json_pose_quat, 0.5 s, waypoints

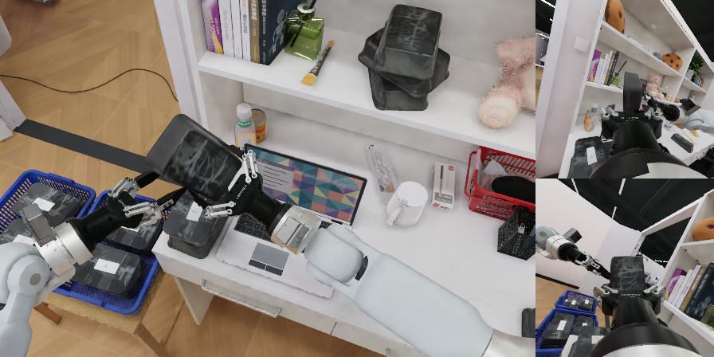R 502 191 373, 37 93 8, 81 -36 46, 100. L 463 235 361, 83 -56 -2, -52 -79 31, 82. Camera 87 -55 1003, 55 16 -82, 27 -96 0
{"right": {"position": [0.502, 0.191, 0.373], "rotation": [0.257, -0.454, -0.504, -0.688], "gripper": 0.100}, "left": {"position": [0.463, 0.235, 0.361], "rotation": [0.306, 0.708, -0.097, 0.629], "gripper": 0.082}}

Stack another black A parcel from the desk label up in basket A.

{"right": {"position": [0.502, 0.191, 0.372], "rotation": [0.257, -0.455, -0.504, -0.688], "gripper": 0.059}, "left": {"position": [0.486, 0.212, 0.365], "rotation": [0.308, 0.707, -0.099, 0.629], "gripper": 0.078}}
